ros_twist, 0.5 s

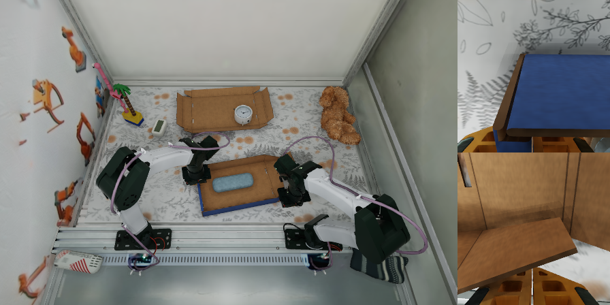R 127 -231 37, -3 -2 -100, 17 -98 2, 0. L 216 118 25, -2 2 -100, 20 -98 -2, 8. Camera -179 -1 946, 50 0 -87, 0 -100 0

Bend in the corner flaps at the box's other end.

right_twist: {linear: {x: 0.065, y: 0.036, z: 0.030}, angular: {x: -0.01, y: 0.01, z: 0.01}}
right_gripper: {position: 0.000}
left_twist: {linear: {x: 0.000, y: 0.001, z: 0.000}, angular: {x: 0.00, y: -0.01, z: 0.03}}
left_gripper: {position: 0.000}
